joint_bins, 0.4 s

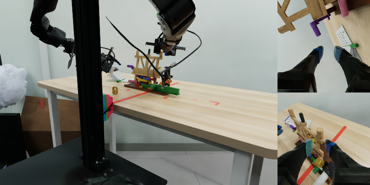R joints 23 37 -46 85 47 11 -11, 379 -50 183, 67 64 -38, 64 -76 -13, 24. L joints 1 -40 33 75 70 12 9, 346 204 103, 92 -19 -34, -24 40 -88, 23. Camera -400 -547 230, 75 61 -25, 63 -77 0

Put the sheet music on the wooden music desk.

128 128 128 128 128 128 128 61 110 109 138 127 144 92 106 63
